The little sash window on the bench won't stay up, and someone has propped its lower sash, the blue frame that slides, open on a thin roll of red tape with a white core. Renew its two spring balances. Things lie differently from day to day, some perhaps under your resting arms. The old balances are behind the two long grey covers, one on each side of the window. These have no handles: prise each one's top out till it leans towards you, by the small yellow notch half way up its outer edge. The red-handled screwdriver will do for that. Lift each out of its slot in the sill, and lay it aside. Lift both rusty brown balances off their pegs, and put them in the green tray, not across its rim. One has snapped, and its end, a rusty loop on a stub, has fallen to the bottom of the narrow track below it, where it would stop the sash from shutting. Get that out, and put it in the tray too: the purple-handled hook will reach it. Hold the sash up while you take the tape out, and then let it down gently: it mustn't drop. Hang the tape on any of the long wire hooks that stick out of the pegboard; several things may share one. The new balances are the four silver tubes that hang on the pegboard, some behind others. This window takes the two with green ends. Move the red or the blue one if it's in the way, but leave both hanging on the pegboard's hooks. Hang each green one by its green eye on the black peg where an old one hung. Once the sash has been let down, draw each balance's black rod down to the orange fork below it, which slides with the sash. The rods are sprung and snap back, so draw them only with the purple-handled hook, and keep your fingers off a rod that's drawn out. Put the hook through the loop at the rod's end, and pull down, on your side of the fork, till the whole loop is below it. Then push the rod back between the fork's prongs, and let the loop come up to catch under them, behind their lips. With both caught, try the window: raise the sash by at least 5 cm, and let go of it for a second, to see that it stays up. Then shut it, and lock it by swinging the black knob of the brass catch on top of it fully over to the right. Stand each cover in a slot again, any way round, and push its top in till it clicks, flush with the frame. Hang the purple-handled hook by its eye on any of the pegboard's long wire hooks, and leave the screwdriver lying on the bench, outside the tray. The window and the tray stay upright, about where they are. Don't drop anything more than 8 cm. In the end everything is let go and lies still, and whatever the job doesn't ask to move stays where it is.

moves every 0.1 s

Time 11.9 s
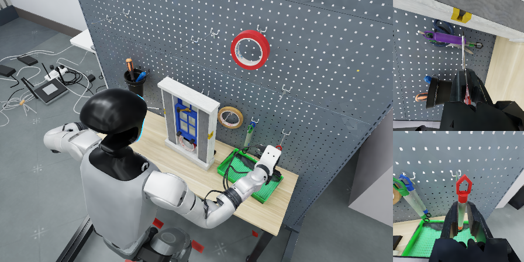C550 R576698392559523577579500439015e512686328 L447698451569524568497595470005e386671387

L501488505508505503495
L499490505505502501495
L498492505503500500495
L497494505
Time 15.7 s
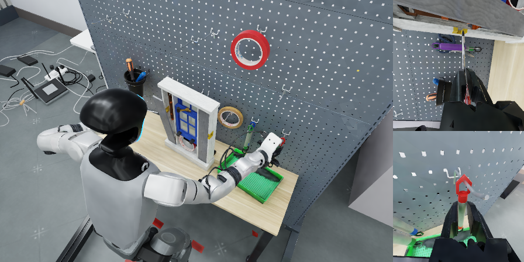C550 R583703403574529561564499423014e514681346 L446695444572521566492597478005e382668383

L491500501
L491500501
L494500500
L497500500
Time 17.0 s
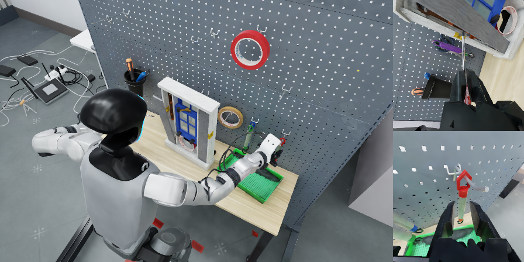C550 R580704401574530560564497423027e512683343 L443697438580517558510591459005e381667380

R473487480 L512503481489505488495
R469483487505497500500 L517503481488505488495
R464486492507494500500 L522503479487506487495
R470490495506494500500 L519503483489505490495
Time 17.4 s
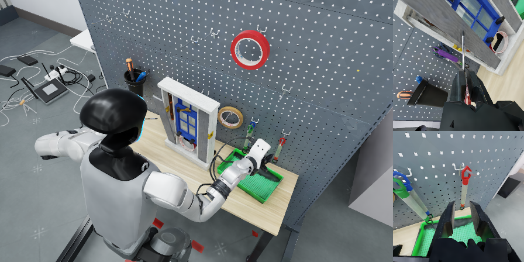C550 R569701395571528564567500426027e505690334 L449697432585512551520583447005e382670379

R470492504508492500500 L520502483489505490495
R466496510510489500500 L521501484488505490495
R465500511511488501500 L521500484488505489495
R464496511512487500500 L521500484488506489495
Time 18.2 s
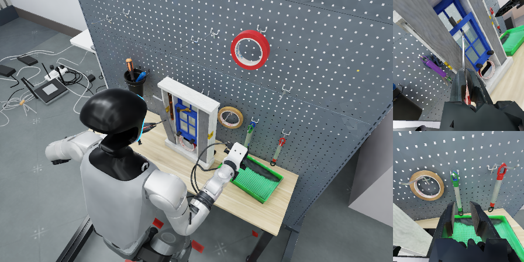C550 R545700401551512585584514448027e494695326 L461696425591501542532562428005e387678379

R460494504511488500500 L518499485489506489495
R460492502512488500500 L518499485489506489495
R458492500511487500500 L518498484489506489495
R457493498511487500500 L518498483488506489495
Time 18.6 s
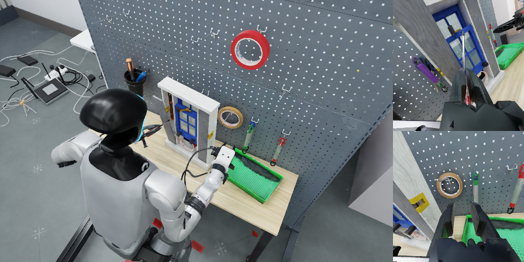C550 R531698402538501593591519463027e488695321 L467696421593494537536549420005e391682379

R457492497511487501500 L518498483488506488495
R457492496511488501500 L519498483488507488495
R457492495511488501500 L519498482489507489495
R456492496511488501500 L518497482489507489495
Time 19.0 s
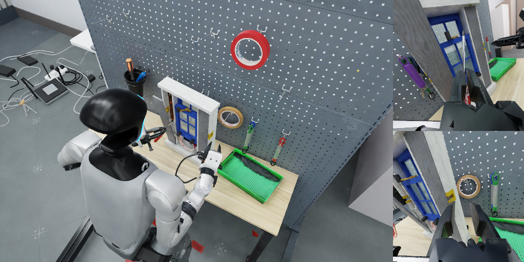C550 R519696401525491596595523477027e483695318 L472695418593487534537536414005e394686379

R456493496511487501500 L519496482489507489495
R457495496510487501500 L519496483489507488495
R457495497510487501500 L519496483489507488495
R458495497510488501500 L519496483489507488495
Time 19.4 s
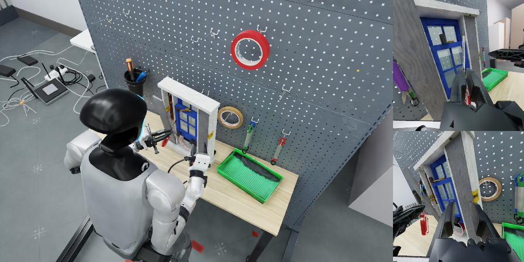C550 R503692401508477597597524498027e478694316 L478694414592478531536518408005e399690378

R460496498509489501500 L518496483490507489495
R472499497506492501500 L514497486493505493495
R476499497505493502500 L509498489496504496495
R479500497504494502500 L506498491498503498495
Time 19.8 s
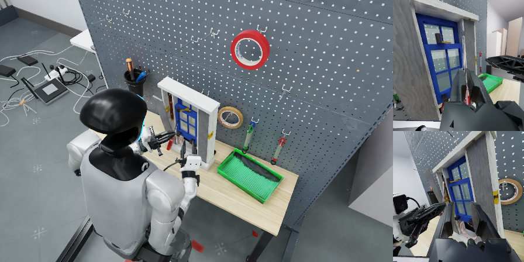C550 R494691401498469595597523509027e477694316 L481693412591474531534510407005e403692377

R479500497504495502500 L505497492499503498495
R482500497503495502500 L505498492499503498495
R485500497503496502500 L505498492499503498495
R487501497502497502500 L505498492499503498495
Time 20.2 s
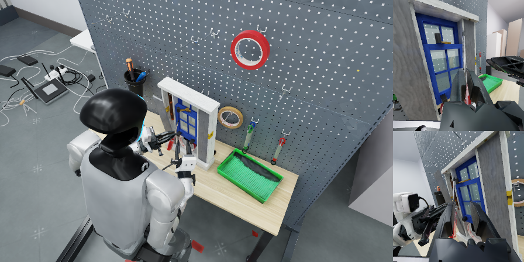C550 R488690400492464593596523517027e475694317 L481693411591473530534509406005e403692377

R489501498502498502500 L503498493
R492501498e499499498 L502498496e500500500
R491501498500498502500 L501498498
R490500498501497502500 L501498499
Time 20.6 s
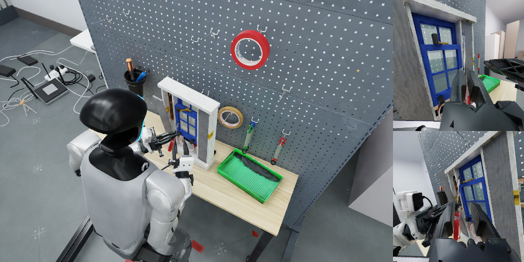C550 R485690400490463592595522520027e475694317 L482693410592472529532508406005e403692377

R491500498501498502500
R494501498
R497501498
R497501498
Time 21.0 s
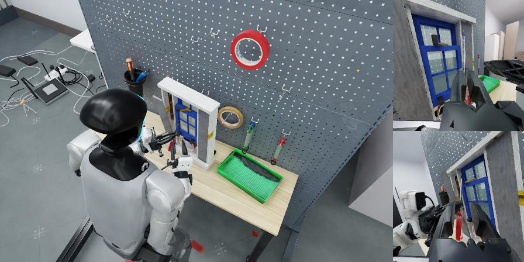C550 R484690400488462592595522521027e475694317 L482692410592472529532508406005e403692377

R498501498
R498501498
R499501499
R499500499
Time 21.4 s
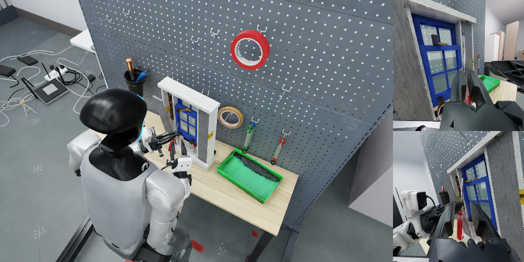C550 R483690400488462592595523521027e475694317 L482692410592472529532508406005e403692377

hold
hold
hold
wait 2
R499497510500500501491
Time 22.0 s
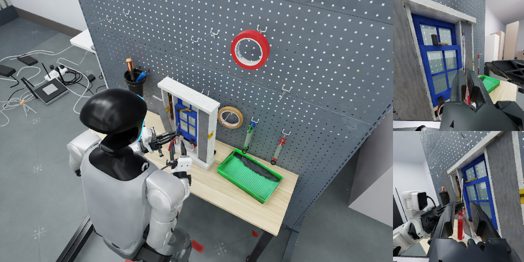C550 R483690400489462592595524521026e475694317 L482692410592472529532508406005e403692377

R499497510500500501491e504502506 Le499500500
R497496515500499500494
R496497516
R497498512e505502508 Le499500500
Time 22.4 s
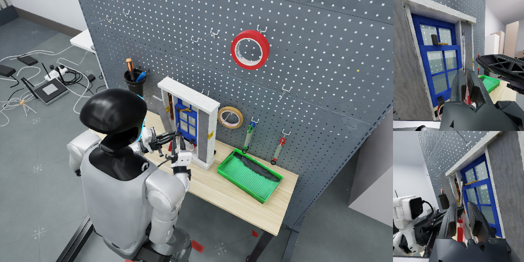C550 R483688405490460591594525521019e476695320 L482692410592472529532508406005e403692377

R496499511
R496499511
R497498512
R497498510
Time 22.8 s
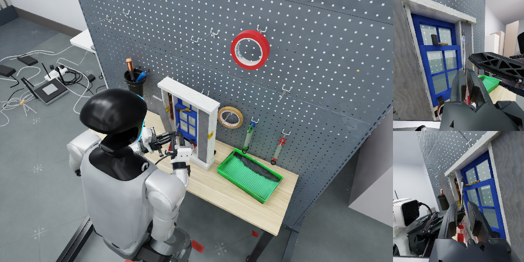C550 R483687408490461591594525521019e477695323 L482692410592472529532508406005e403692377

R498499506e505501503 Le500500500
R498499506
R497498507
R498497509
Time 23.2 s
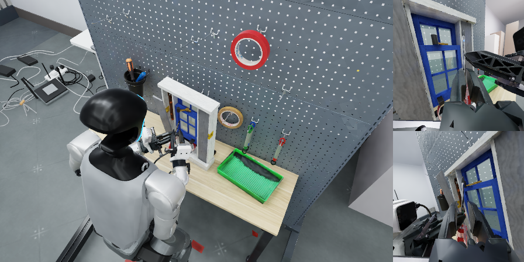C550 R482686410490461592594525521019e478696324 L482692410592472529532508406005e403692377

R498498509
R498499506
R498500503
R498500502499500499481
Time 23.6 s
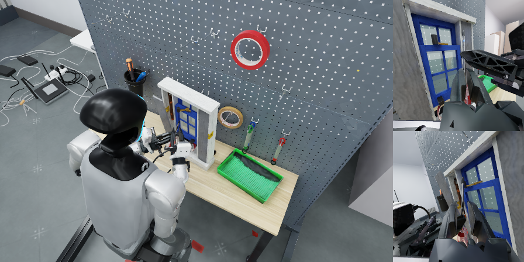C550 R482686411490462592594526521013e478696325 L482692410592472529532508406005e403692377

R498500502499500499481
R498499501500499499494
R498499501
R498499501
R498499500
R498500500
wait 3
L500501499500500501516
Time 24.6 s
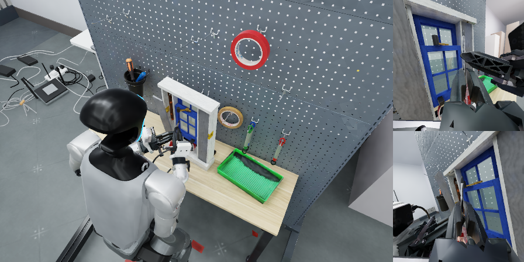C550 R482686412489462592594525521005e478696325 L482692410591472529533508406007e403692377

L500501499500500501516
L500501499500500500512
R504500501
R504500500
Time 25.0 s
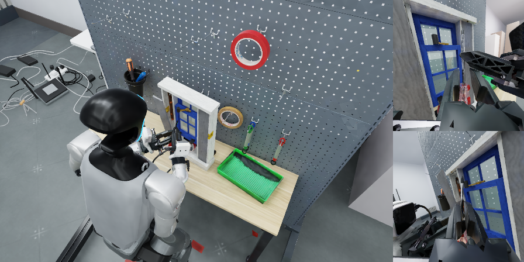C550 R481685412488462592594524523005e478696325 L482692410591472529533508406020e403692377

R503500500
hold
L486504496
L472509493
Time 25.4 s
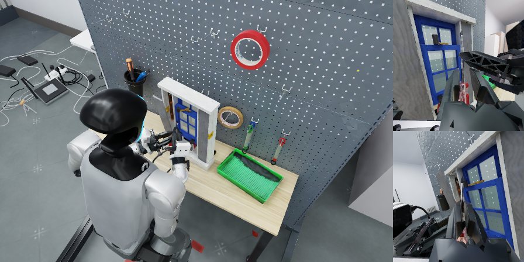C550 R481686412488462592594525522005e478696325 L481693410591472529532507406020e402692376

L469509494500499500500
R507503498497503493496 L477503506500492498515
R513507496493506486496 L484499515501486496515
R516509494491507480496 L488498520501481495521
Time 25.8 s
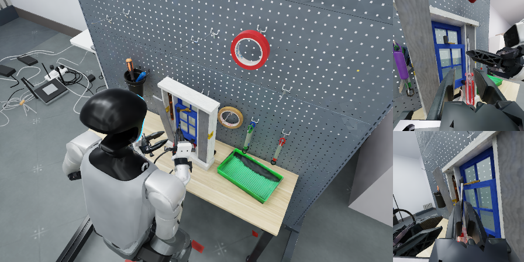C550 R485687411489468594597517517005e480696323 L472694410587469538541506409036e399691372

R516508495491508480496 L489498520501481495514
R518507495491508480496 L489498521501480496521
R519507494490509479496 L489498521501480496515
R520506494490509479496 L489499521501481496513
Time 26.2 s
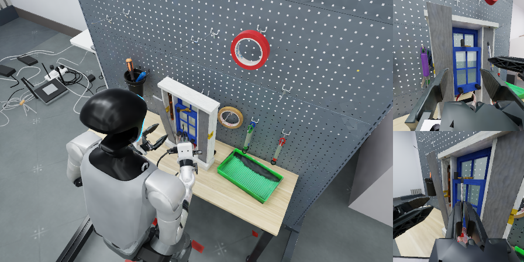C550 R490690409491481598599494508005e483695319 L469693417574463557562503422061e404694367

R519505494490509479496 L488499521501481496506
R520504494489508480496 L488499521501481496500
R520505494489509480496 L488498520501481496500
R522505493489509480496 L493499512501488498500
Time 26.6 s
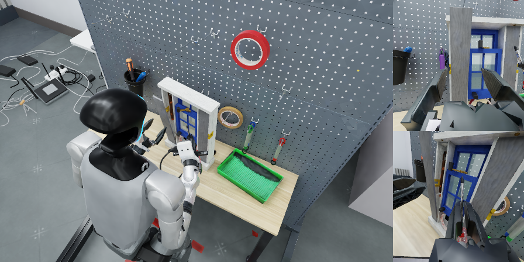C550 R496691407497495600596472501005e486695316 L465692424557459571578499437065e409696365

R521506493489509479496 L497500505501494500500
R522505492489509479496
R522505492490509479496
R523504490490509479496
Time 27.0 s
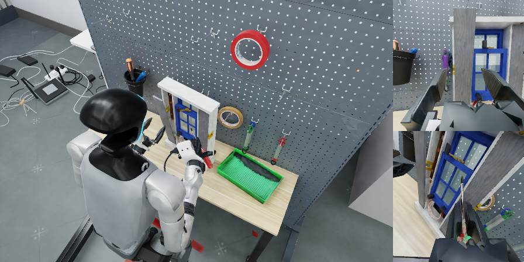C550 R502693405506507600586450498005e488694314 L464692425554458573580500440065e410696365

R523504488490510479496
R522503486490510479496
R521503485489510479496
R521502484489510479496
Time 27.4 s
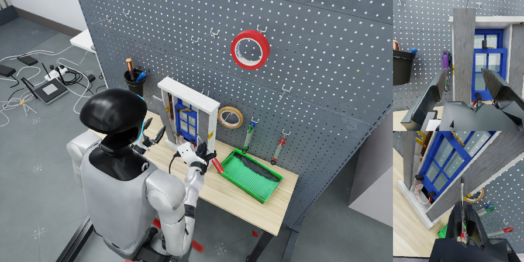C550 R509694400519516597572431497005e489692311 L464692425554458573580500440065e410696365

R521501482489510479496
R522501483489510479496
R523500484489510479496
R524500487489511480496
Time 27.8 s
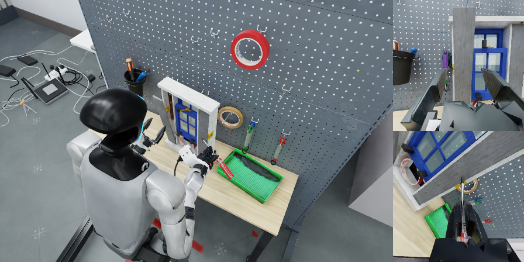C550 R515695395533522592554416501005e490692309 L464692425554458573580500440065e410696365

R525501489488511480496
R524500495489511480496
R522500499490510481496
R518501500492508485496
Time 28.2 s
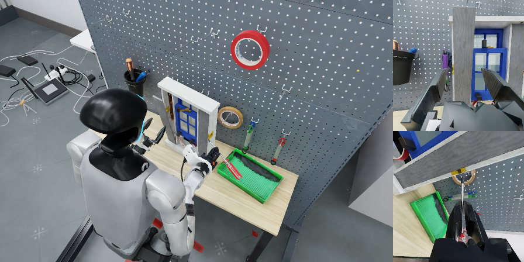C550 R521695394547524585536407507005e492692312 L464692425554458573580500440065e410696365

R514502501494507488496
R512501502495505490496
R511500504496505491496
R511499504496505491496
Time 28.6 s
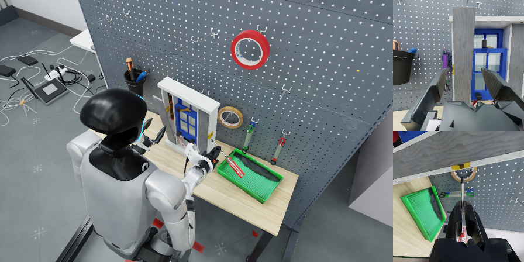C550 R524696396553524582527404510005e492693315 L464692425554458573580500440065e410696365

R511500503496505490496
R509500502496504492496
R507499500498503495496
R506498499499502497496
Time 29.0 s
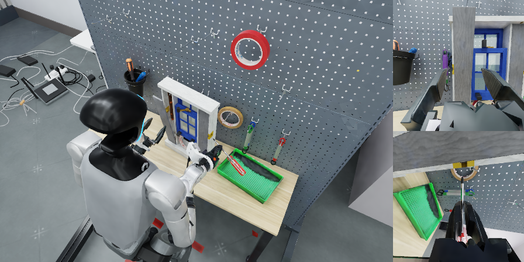C550 R525696397556523580522403513005e493694318 L464692425554458573580500440065e410696365

R505498498500502498496
R505498498500502498496
R505498498500502498496
R505497498500502498496
R504498499
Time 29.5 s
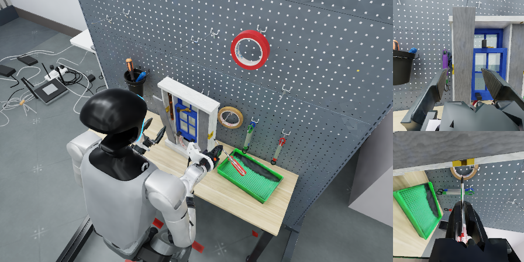C550 R525696397557523579521403513005e493694318 L464692425554458573580500440065e410696365

R503498499
hold
hold
hold
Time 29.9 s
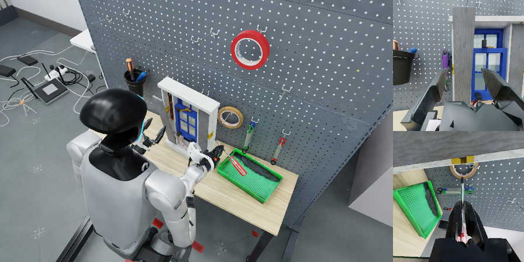C550 R526696397558523578521403513005e493694318 L464692425554458573580500440065e410696365

hold
R496499504 L507495509500500500493
R492498508 L513489518500500501493
R490499511 L513488520499500500495
R490502511 L508491518
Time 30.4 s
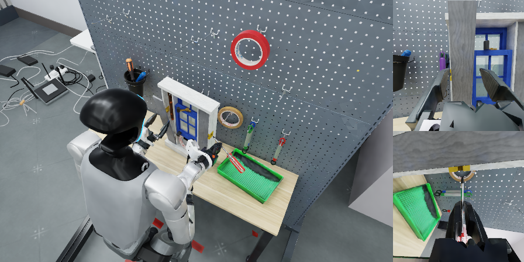C550 R524694399558522579520403512005e492695321 L469689429555459572580501440059e412696368

R492503511 L503495511
R492503511 L500497506
R491502512 L498498503500499500460
R490502512 L497498503500499499460
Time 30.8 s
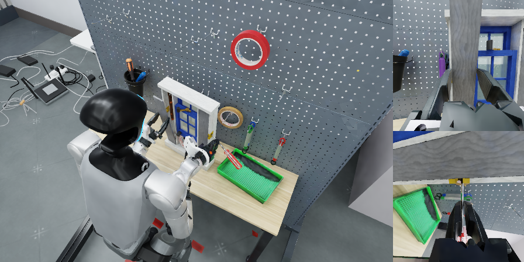C550 R522694403558522578520403512005e491695325 L470689431555459573580501440045e413697370

R493503508 L498498502500499499460
R496503504 L498498502500499499460
R493502499 L497492501500499499460
R490501494 L497486500
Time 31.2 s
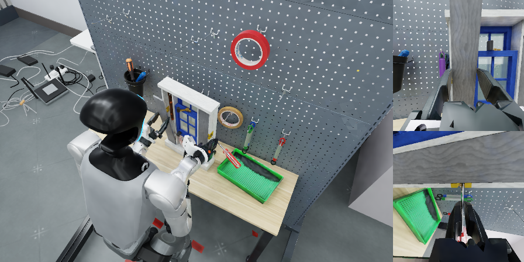C550 R521695404558522578520403513005e490696326 L469688431555460573580500440045e412696369

R487500490 L497481498
R487499489 L497480498
R490500493e500499492 L498486499
R494500497e503499496 L498493500
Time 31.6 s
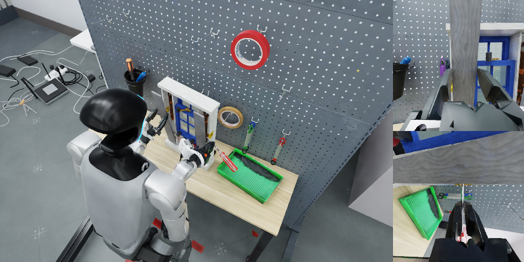C550 R518695400558522578520403513005e488695321 L469683431555459573580500440045e409696368

R501501486 L491495490
R507503472499498501496 L483494480
R505503476 L486492481
R503513486496497506496 L489496490497501503490
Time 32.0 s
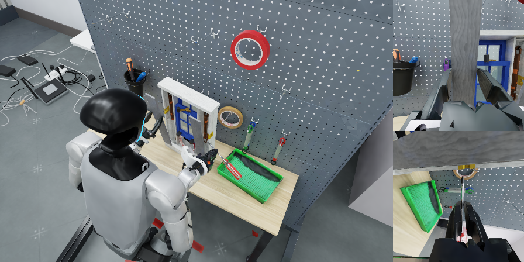C550 R520696393558523578518403515005e491693314 L464682427554460574581499441045e405695364

R502526491492496510496 L489503498492501507490
R500540492486495513496 L485511505486500510490
R498545495484494514496 L485513511484499509490
R497534498489496511496 L491509509488500506490
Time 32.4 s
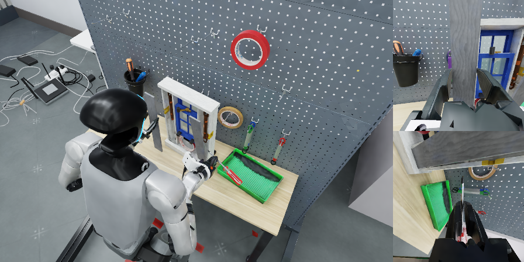C550 R521706391550539577529408527005e493692312 L460685427558476578581500441045e398691362

R496534500488495511496 L490511509487499507490
R494538502486494513496 L489514509485499509490
R493544504483493515496 L486518510482499512490
R493546503482494517496 L486518510480498512490
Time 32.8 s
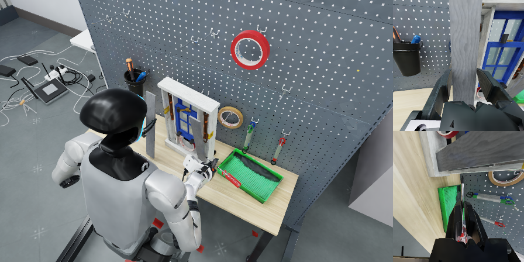C550 R519719393537559572539420545005e497692315 L456691430559500580580499441045e393688364

R494543503482494517496 L485519509480498512490
R496540501482495517496 L485520508480498512490
R497536498483495518496 L485523507481498512490
R497533496483496518496 L485524507481498513490e496494513
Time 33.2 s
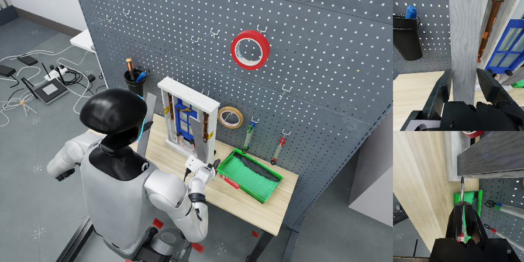C550 R518731394520577560548439563005e502691321 L452698433556527578582496442045e389684369

R498527494483497519496 L485525507481498513490
R498523492484497519496 L484527507481498513490
R499519489484498520496 L484531506481498513490
R498516488484498520496 L483534506481498513490
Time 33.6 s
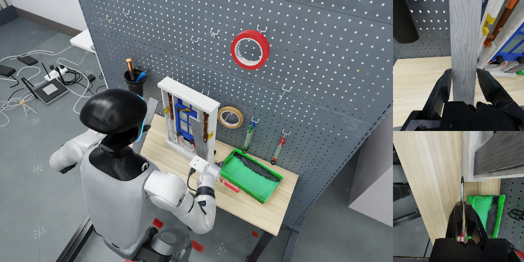C550 R517738392500589545555463575005e506690327 L448707434551552569582496443045e389683375

R498510488484500520496 L484536505480498513490
R498507487485500520496 L484537505480497513490
R498505488486501519496 L484540504480496514490
R498504490487502518496 L484543502480497514490
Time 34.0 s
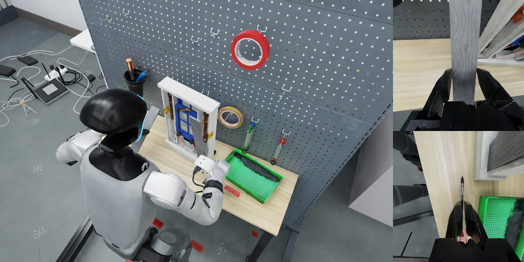C550 R516741388481594528559489580005e510687333 L445719435541573555584495445045e393683383

R498514493491502513496 L484544502480496514490
R499524495495502508496 L484545502480495514490
R498526497498501505496 L489543505480494514490
R498522500499501503496 L492542508480494514490
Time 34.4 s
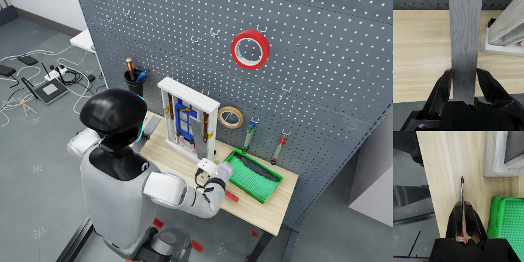C550 R516748387474594521560499580005e510687337 L443733437527588539586495450045e401683391

R499512501 L493528506486495510490
R499504501 L494520510490495510490
L499514514492495509490
L503511518492495508490
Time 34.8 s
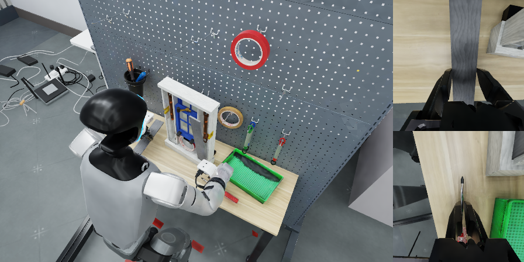C550 R516750387474594521560499580005e510687339 L445739441518595528589497454045e411682398

L495510511494496507490
R499500501501501502520 L493511506497497505490
R499500500501501502520 L494512503499498503490
R499500500500501501515 L499510505
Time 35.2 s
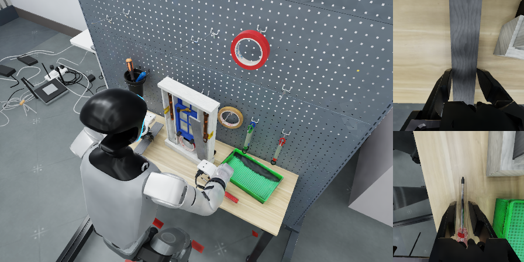C550 R516750387472594521560500580023e510687339 L444744441512597523590499456045e416680401

L498507506
L499506507
L499506507
L499506506
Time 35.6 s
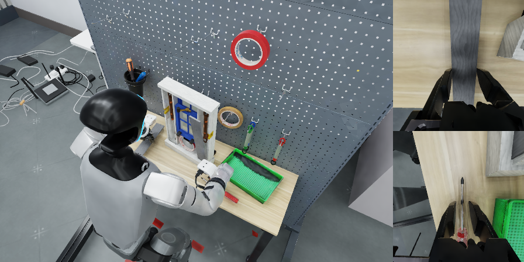C550 R516750387473594522561499579024e510687339 L445747442512597523590499456045e418681401

L498505505
L499501505
L499499505
L499497505
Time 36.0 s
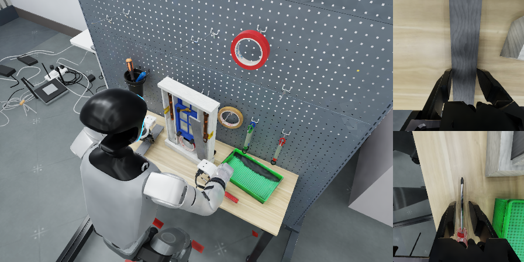C550 R516750387473594522561499579024e510687339 L444748442512597523590499457045e419681401

L499497505
L499497505
L499497505
L498498504
L499499503
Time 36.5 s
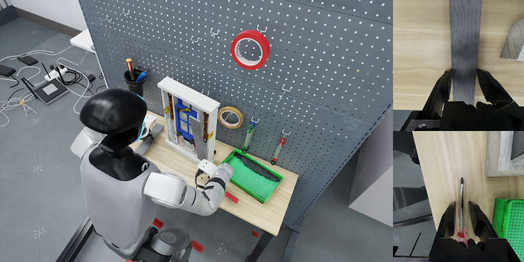C550 R516750387473594522561499579024e510687339 L444748443511597523590500457045e420680402

L500499502
hold
hold
hold
L500506500
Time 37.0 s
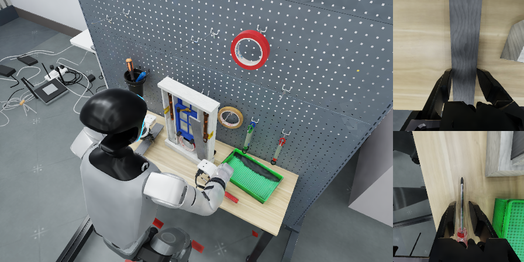C550 R516750387473594522561499579024e510687339 L444748443512596524590500457045e420680402

L500512499
R499486500501500501500 L498511500
R498472501503500501500 L499506499
R491471506510503501505 L499502500499500501515
